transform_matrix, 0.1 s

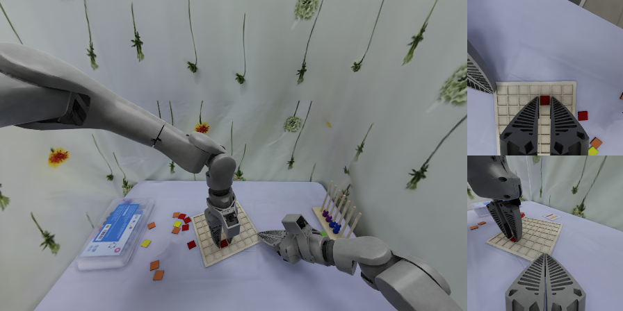R 273 -70 21, 57 60 -57, 73 -69 1, 0. L 254 64 22, 0 0 -100, -41 91 0, 30. Base. Camera -118 25 590, 86 0 -50, 0 -100 -1
right matrix: 0.386 0.726 0.569 0.273 0.414 -0.688 0.596 -0.070 0.825 0.005 -0.566 0.021; gripper: 0.000
left matrix: -0.913 -0.408 0.003 0.254 -0.408 0.913 0.001 0.064 -0.003 0.000 -1.000 0.022; gripper: 0.030
base: 0.000 0.000 0.000

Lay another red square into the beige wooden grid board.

right matrix: 0.393 0.724 0.567 0.273 0.414 -0.690 0.594 -0.071 0.821 0.002 -0.571 0.018
left matrix: -0.912 -0.411 0.004 0.255 -0.411 0.912 0.001 0.065 -0.005 -0.001 -1.000 0.022; gripper: 0.037
